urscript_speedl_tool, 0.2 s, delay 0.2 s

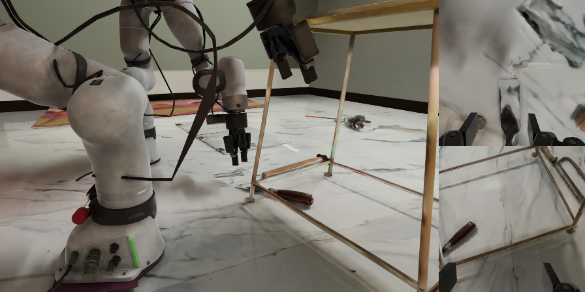R 156 36 528, 46 88 13, 23 3 -97, 88. L 72 336 857, 9 97 -22, 59 13 80, 56. Camera 431, 0 31 95, 100 0 0

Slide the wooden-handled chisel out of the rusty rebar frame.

speedl(in_tool([0.000, 0.000, 0.000, 0.00, 0.00, 0.00]), a=5) # right
rq_move(0) # right
speedl(in_tool([0.005, 0.002, -0.003, 0.00, 0.00, 0.01]), a=5) # left
rq_move(96) # left
